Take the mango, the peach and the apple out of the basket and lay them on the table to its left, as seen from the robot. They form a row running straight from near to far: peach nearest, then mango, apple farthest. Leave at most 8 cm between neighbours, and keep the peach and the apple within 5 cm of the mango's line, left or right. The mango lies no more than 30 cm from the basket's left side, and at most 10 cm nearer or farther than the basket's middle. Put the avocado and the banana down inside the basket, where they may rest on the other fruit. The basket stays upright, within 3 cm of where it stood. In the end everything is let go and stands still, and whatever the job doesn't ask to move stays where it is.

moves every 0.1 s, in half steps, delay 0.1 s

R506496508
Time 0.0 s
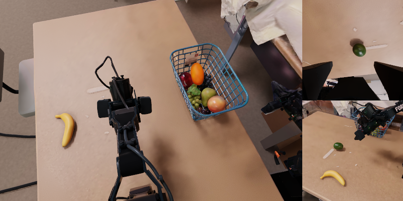C562 R475672337488580558401495488080

R523486534504500499500
R549474569507502496500
R579464599510502493500
R612458615513504490500
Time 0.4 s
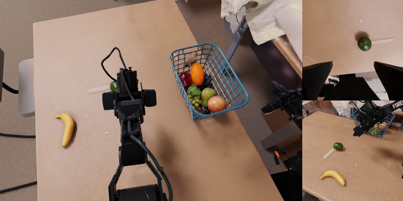C562 R484667350491578562401497489080

R643456620516504487500
R672456616517504483500
R695462599517504483500
R701470577516506482500
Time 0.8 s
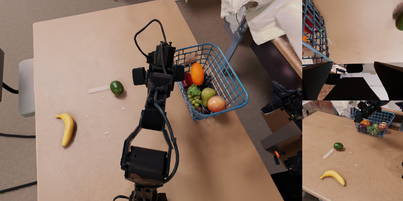C562 R517660372500571570401508492080

R697476553514506480500
R674484530511504480500
R637488513507504484500
R583492504504502490500
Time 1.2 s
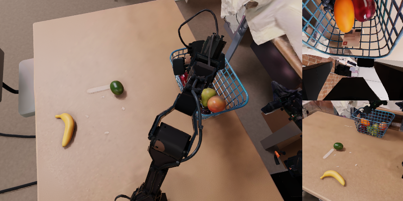C562 R549657379509565576402519496080

R533498501
R504500501
hold
hold
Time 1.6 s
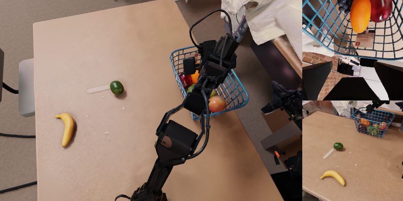C562 R556656380511564576402521497080

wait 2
R503518506494500503500
R507558513482500510500
R511604517469500517500
R511634511460500523500
R507628504463500523500
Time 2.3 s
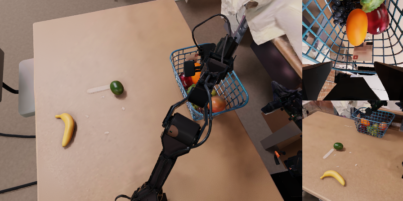C562 R557674382504577563401510494080

R500588500476500516500
R501536499490500507500
R500504500
R500496500
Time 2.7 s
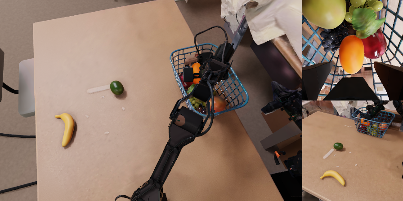C562 R557686382498584554400502493080

hold
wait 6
R500508506
R499516513
R499524516
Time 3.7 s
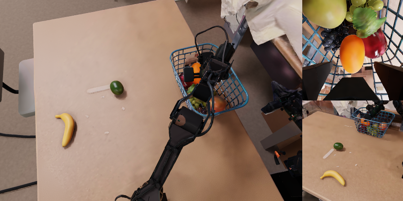C562 R557687383498584554400502493080

R497522517
R499522516
R500522514
R501518513500500500487
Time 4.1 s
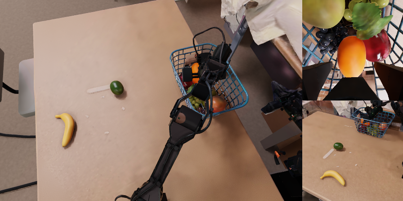C562 R557691386498584554400502493080

R501514510500500500487
R500506506501500499460
R499502501500500500460
R500502500499500499460
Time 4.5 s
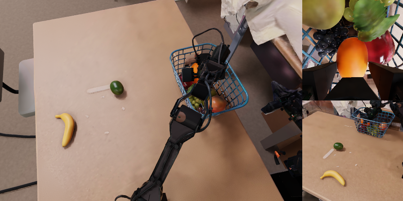C562 R557693387498584554400502493057

R500502500499500499460
R500502500500500500460
R500502500500500500460
R499480493
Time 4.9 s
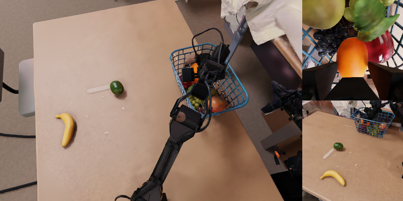C562 R557693387498584554400502493056

R499458487
R492428472
R482408462
R466402449
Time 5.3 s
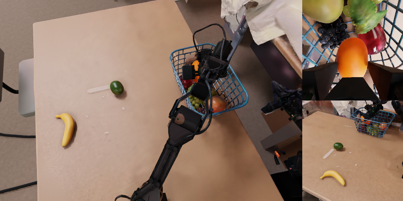C562 R555680382498584554400502493056

R452406443
R441416441504500499490
R435424438
R427430438506502497490
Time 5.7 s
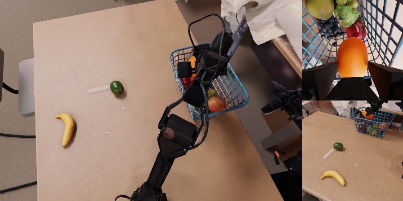C562 R544663371498583555400503493056

R422432439506502497490
R417434442
R417436442504502499490
R417436445504504496490
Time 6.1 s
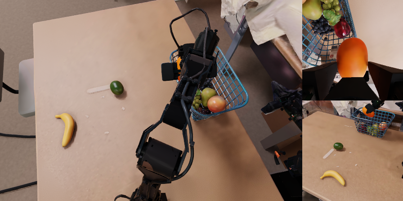C562 R528649359501582558400505494056

R415436446504504496490
R427444455506502497490
R436452462
R466476480
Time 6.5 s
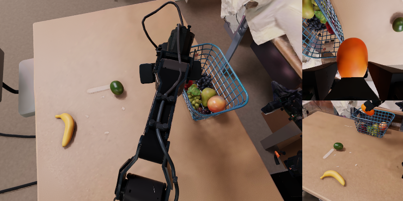C562 R513637350503580560400508495056

R489492494
hold
hold
hold
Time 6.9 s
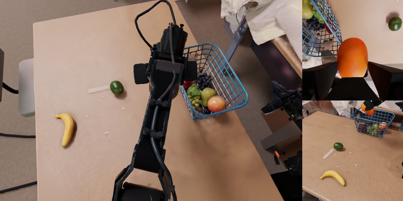C562 R512636349504580560400508496056

hold
R494530506496498504490
R483610514482494516490
R463702508466490528490
R446762480455490537490
R436762442452492540490
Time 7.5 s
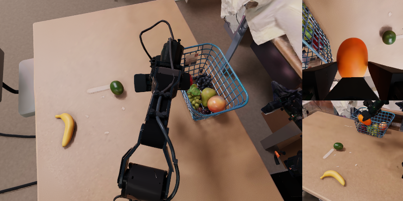C562 R507663350490588547401494491056

R439716419459494535490
R458632435473498524490
R480552469489500511490
R496508496
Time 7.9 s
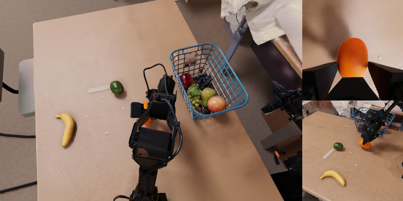C562 R497699338470592525405471493056

hold
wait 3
R499512499
R500522500
R500524497
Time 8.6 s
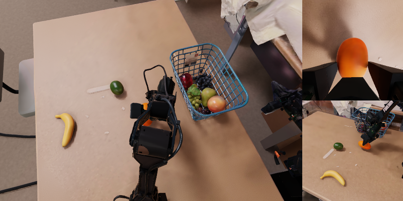C562 R497701337470592525405470493056

R500516500
R500510500500498500525
R500504500500500500525
R500500500501500499522
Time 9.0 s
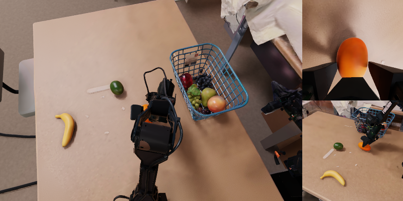C562 R497704337469592524405470493075

R500500500500500500505
hold
hold
hold
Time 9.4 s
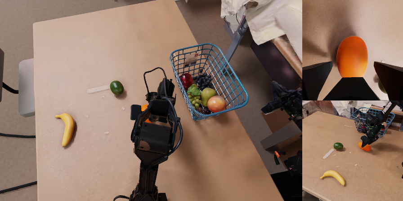C562 R497704338469592525405470493080

R507482493499498496500
R511460489500496492500
R524428487500492486500
R533408487500488483500
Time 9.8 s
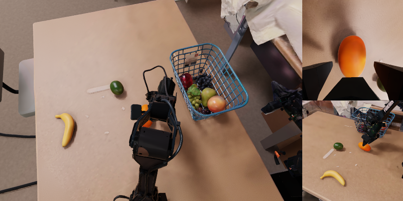C562 R498699336472593524404474491080

R542392500504486482500
R544392507506484483500
R549394527510484487500
R552400535513482490500
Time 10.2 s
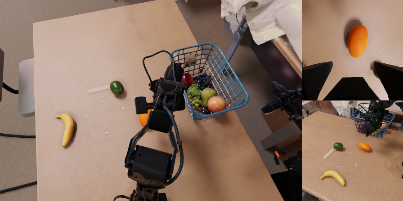C562 R507676338481595525403486479080

R561406547518482496500
R565414548520482500500
R575420550523484506500
R578424547525482509500
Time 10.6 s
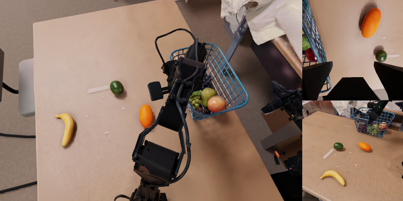C562 R520658348478591535406490466080

R585428537527484513500
R588430528525484514500
R579442517523486514500
R568452509518488513500
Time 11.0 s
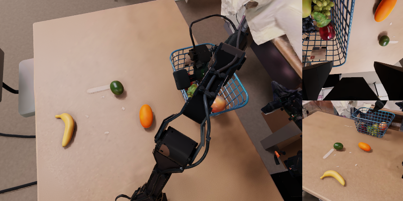C562 R538645354465581548411489455080

R537474503510494507500
R513490501
hold
hold
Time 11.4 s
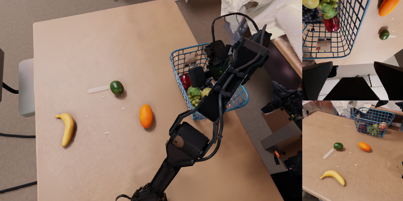C562 R542641354461577550413488452080

hold
hold
R504510510501498501500
R514544540504496501500
R524586575508494500500
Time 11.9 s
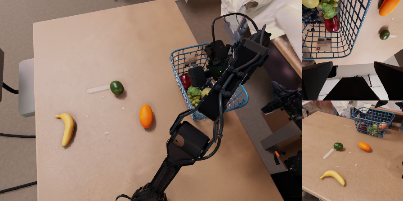C562 R543643356461577551413488452080

R527626600513492499500
R518652609513490499500
R511662602514490500500
R501656583511492500500
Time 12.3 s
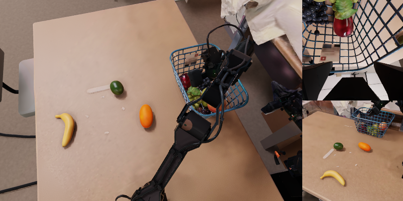C562 R547674377458572555417493445080

R493630561511492500500
R494582534507496499500
R496532516
R500504503
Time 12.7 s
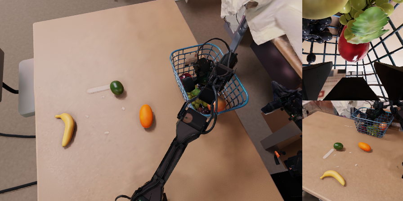C562 R546693385456570557419496442080

hold
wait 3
R499502501
R499506501
R499510501
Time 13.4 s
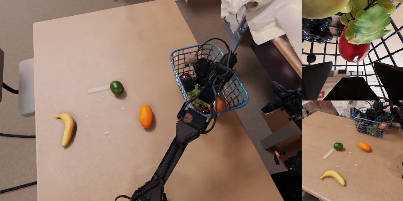C562 R546693385456569557419496442080

R497510503499498501500
R499508501
R499506501
R497508500
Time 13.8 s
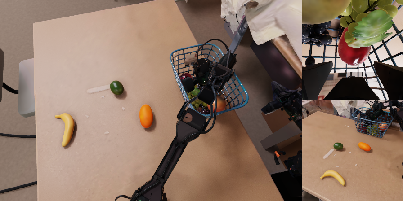C562 R546694385456570556419495442080

R499506501
R499506501
R497508503
R497510503
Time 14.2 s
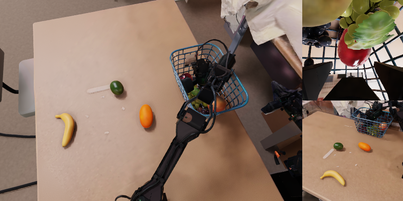C562 R546695385455570556419495442080

R497506503
R499508501
R499508501
R499508501
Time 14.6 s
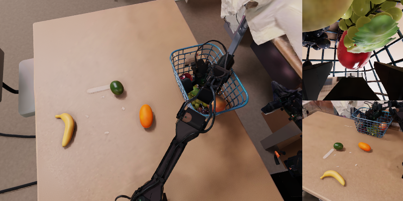C562 R545697386455570556419495442080

R499508501
R499508501499498501500
R496510501
R496508501
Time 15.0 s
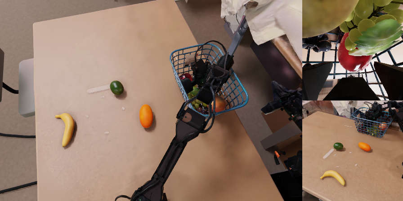C562 R545698386455570556419494442080

R497508503
R496510501
R494506500
R497502500
